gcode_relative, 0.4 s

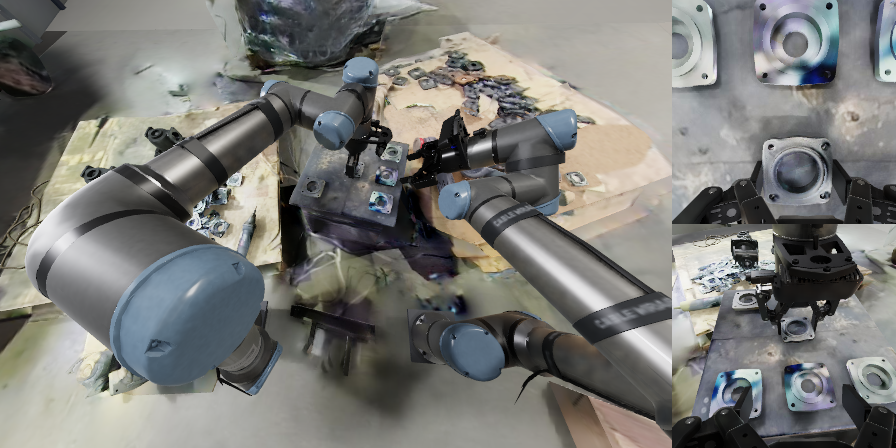R 477 -195 92, 23 70 -67, 95 -31 0, 87. L 539 -46 11, 0 0 -100, -97 22 0, 68. Camera 96 -23 567, 38 5 -93, 5 -100 -3

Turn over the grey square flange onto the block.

T1 G91 G1 X0.5 Y-1.9 Z-1.6
T2 G91 G1 X-0.6 Y0.4 Z-1.8 A0.0 B0.0 C0.0 S53.3
